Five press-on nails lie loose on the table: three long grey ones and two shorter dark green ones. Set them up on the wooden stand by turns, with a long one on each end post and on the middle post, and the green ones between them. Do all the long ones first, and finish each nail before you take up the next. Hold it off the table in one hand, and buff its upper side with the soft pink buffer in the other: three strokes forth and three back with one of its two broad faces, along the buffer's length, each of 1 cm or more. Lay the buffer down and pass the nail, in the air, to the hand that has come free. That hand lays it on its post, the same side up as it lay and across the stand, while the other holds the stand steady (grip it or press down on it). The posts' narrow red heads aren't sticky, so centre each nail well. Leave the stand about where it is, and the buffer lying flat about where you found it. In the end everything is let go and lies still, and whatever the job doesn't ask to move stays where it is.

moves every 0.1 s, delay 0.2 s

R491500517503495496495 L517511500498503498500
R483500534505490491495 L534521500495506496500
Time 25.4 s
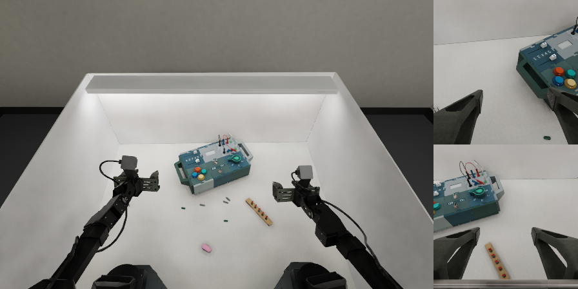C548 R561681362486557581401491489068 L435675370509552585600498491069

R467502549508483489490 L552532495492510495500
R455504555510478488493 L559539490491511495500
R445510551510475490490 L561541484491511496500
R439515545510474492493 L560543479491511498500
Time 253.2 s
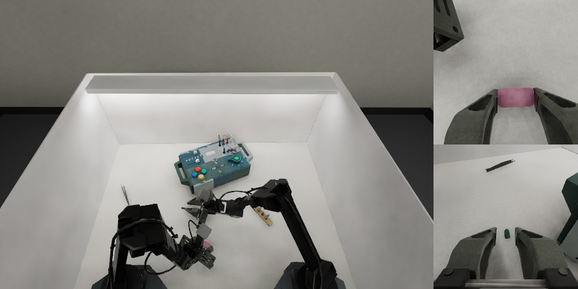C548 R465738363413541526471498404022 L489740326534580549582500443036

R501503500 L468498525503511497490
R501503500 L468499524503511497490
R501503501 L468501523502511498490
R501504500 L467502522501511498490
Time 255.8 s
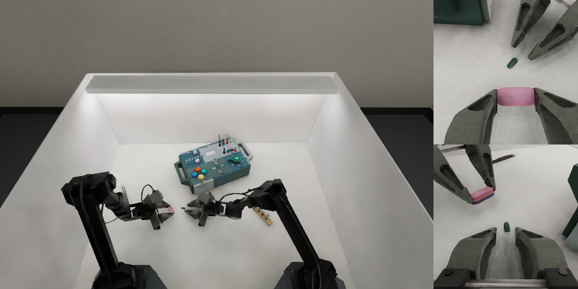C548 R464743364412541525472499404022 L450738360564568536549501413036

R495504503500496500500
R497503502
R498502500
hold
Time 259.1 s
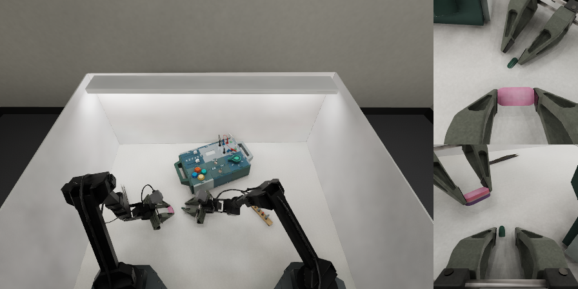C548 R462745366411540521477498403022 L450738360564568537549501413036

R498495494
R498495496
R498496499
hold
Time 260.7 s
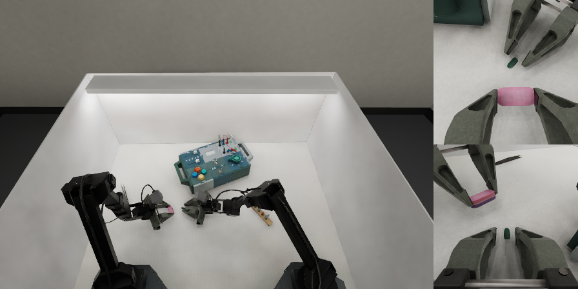C548 R461744364411540520478499402022 L450738360564568537549501413036

R500507500
R500507499
R500509500
R500509499
R500509500
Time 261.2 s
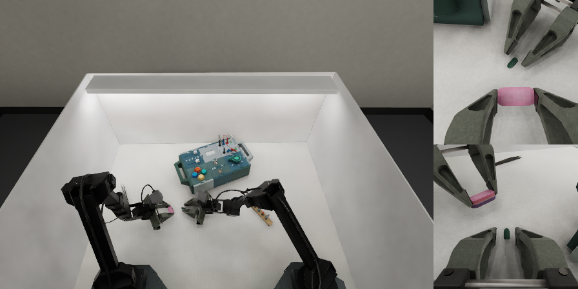C548 R461744364411540520478499402022 L450738360564568537549501413036

R500509500
R499508500
R500509501
R500510501
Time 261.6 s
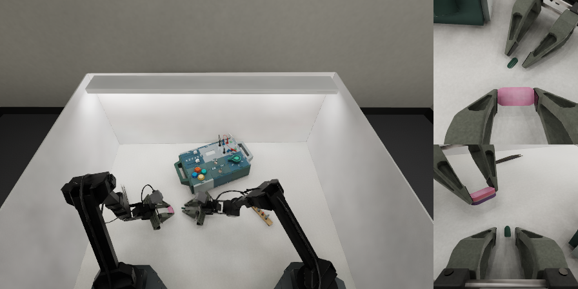C548 R461745364411540520478499402022 L450738360564568537549501413036

R501510500
R501509500
R501509500
R501510500
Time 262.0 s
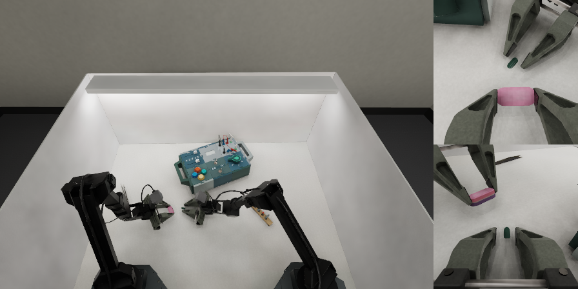C548 R461745365410539520478499402022 L450738360564568537549501413036

R501509500
R500500500500500500500
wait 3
R502499501
R504499502
R504500501
R504500502
R504501501
R504501501
R503500501
R503500501
R503501500
R503500502
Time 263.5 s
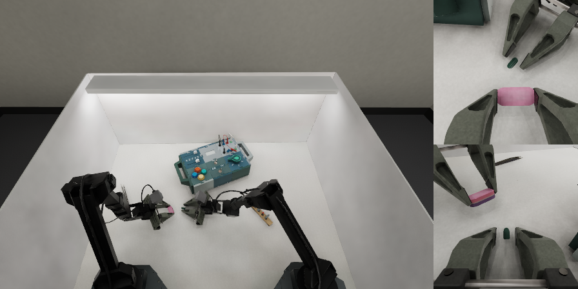C548 R461745365410539520478499402022 L450738360564568537549501413036

R503500502
R502500501
R502501502
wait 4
R500500501
R500503500
R500503500500500500477
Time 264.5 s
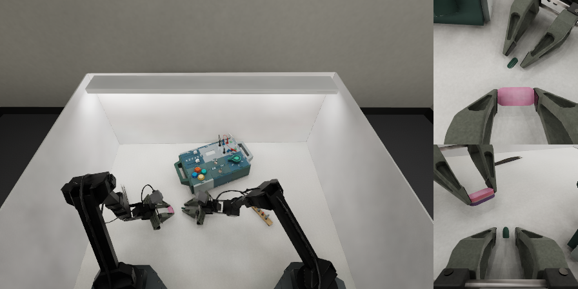C548 R461745365410539520478499402023 L450738360564568537549501413036

R501502501500500500477
R501503499500500500490
R500504498
R498504497
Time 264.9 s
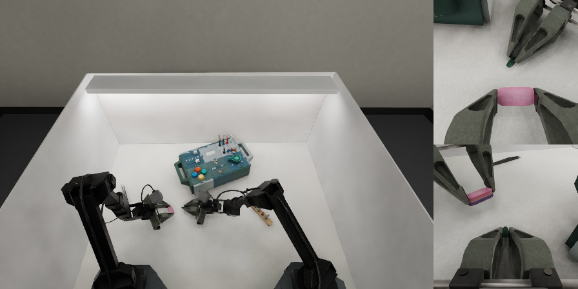C548 R462745366410539520478500402005 L450738360564568537549501413036

R498502497
R500494495499498500496 L502493500
R503485494 L504486499500501501490
R521479482500489499496 L524484488499504505490
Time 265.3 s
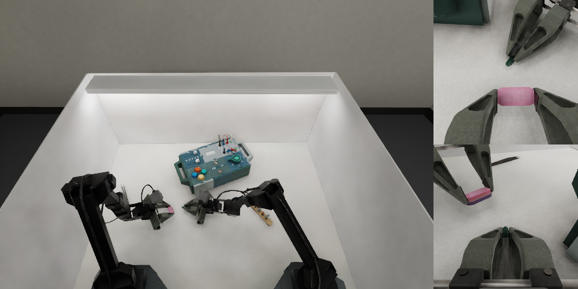C548 R462745366410538520478500403005 L450737360564568537549501413036

R536474472501481500496 L545486476497508508490
R553474464500475501496 L564489466495511511490
R560475458500472501496 L570491462495511512490
R553480460500474501496 L560493466496510511490
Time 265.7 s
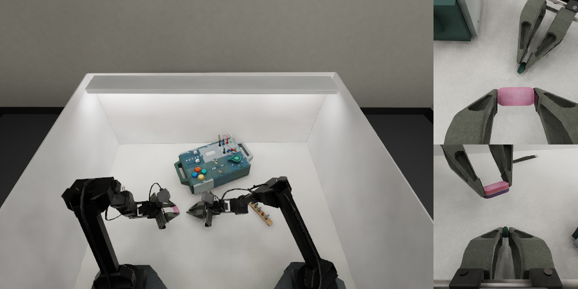C548 R471741357409541505494499400005 L460732357561572532545501411036

R543483465500478500496 L548495471497508510490
R523487478500487500496 L525497485499504506490
R509492489500494500496 L511497496501502503490
R501494497 L502497503
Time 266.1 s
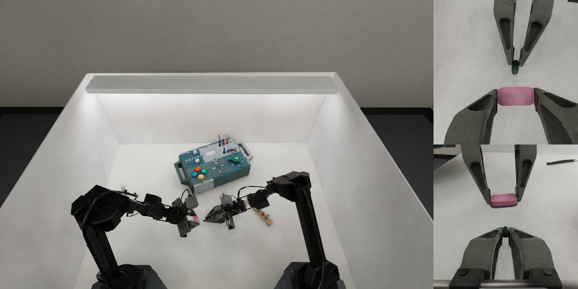C548 R489736347410540481519498402005 L480731346556581520535499406036

R499495499 L501497504
R499494500 L502497504
R499494500 L502498504
R500496500 L502498503
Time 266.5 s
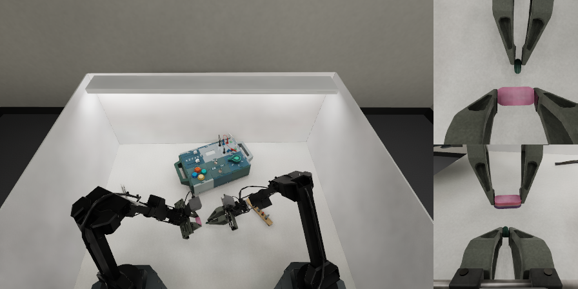C548 R491735344412541477525498403005 L482730344554582519534500406036

R499497499
hold
hold
hold
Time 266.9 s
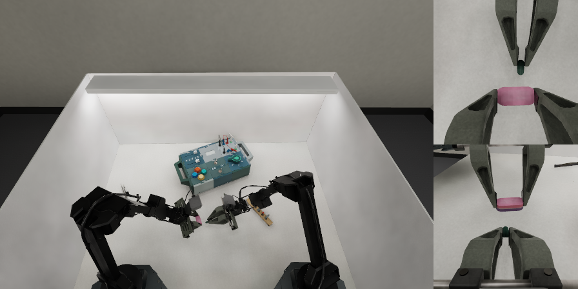C548 R491734344412540477525498403005 L482730345554582520534500406036

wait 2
L505501502
L509502503
L512503502
L512505501
L509506501
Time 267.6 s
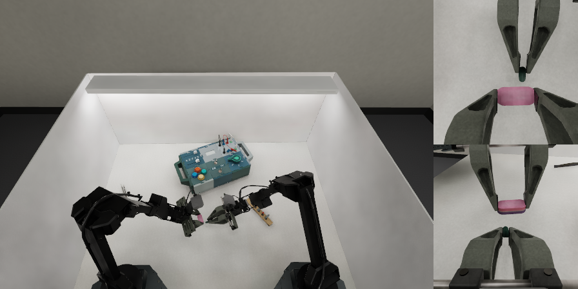C548 R491734344411540477525498403005 L485729346554581521534501406036

L507505501
L503505500
L501505499
L499504499
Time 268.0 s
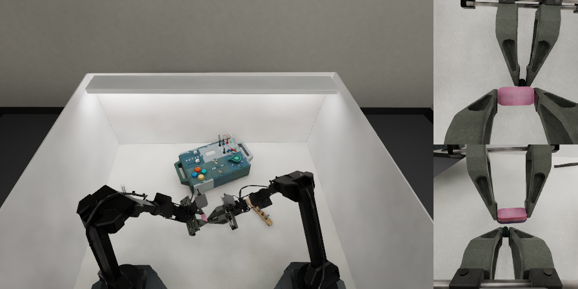C548 R491734344411540477525498403005 L488730347555581521534501406036

L499504498
L499504498
L498504498
L499503499
L500502499
hold
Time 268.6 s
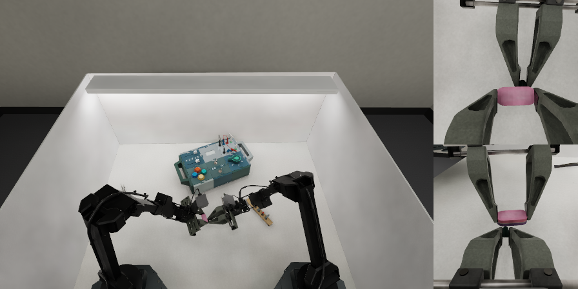C548 R491734344412540477525498403005 L488731347554582520534501406036

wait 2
L500502500
L499505499
L500506499
L500505500
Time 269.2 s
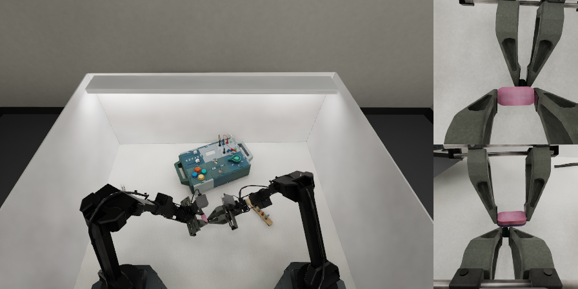C548 R491734344412540477525498403005 L488731347554582520534500406036

L501503500
L500503500
L501502499
L500502500
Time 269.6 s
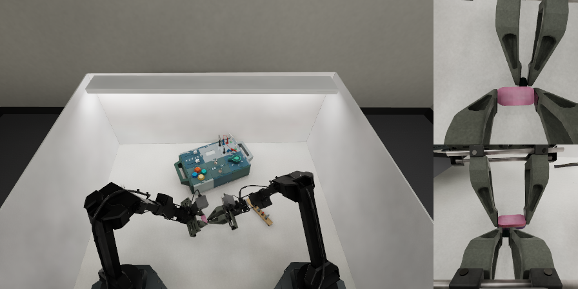C548 R491734344412540477525498403005 L488733347554582520535500406036

hold
L501502499
L501501500
L500502500
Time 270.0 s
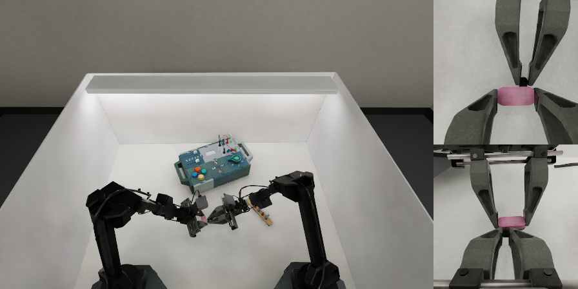C548 R491734344412540477525498403005 L488734347554582520535500406036

L500500500500500500490
L500500500
hold
hold
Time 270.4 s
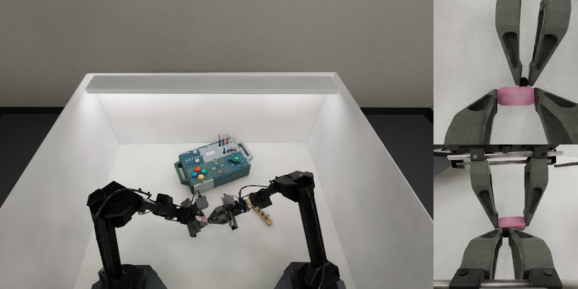C548 R491734344412541477525498403005 L488734347554582520535500406036

L501500497500504500490
L502500493501507500490
L502501489500510500490
L503500486500512500490
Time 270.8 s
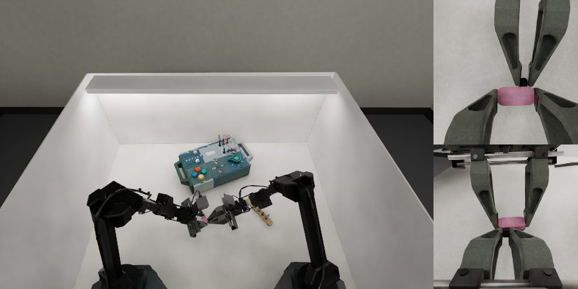C548 R491734344412540477525498403005 L488734347554582519533500406036

L502500488500510500490
R501501502 L501500490500507500490
R501501502 L500501497499501500490
R501500502 L498501502499495500490
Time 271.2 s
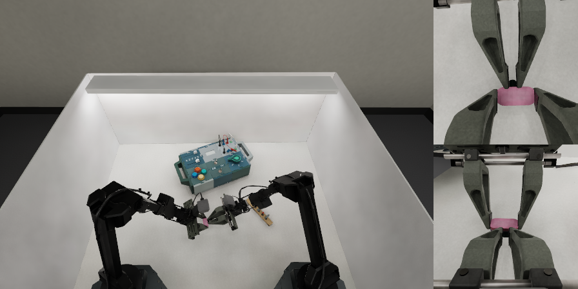C548 R491734343412540476525498403005 L490734344556582514522501402036

R501501502 L497500508499490500490
L495501512500487500490
L495501510500489500490
L496501507500492500490
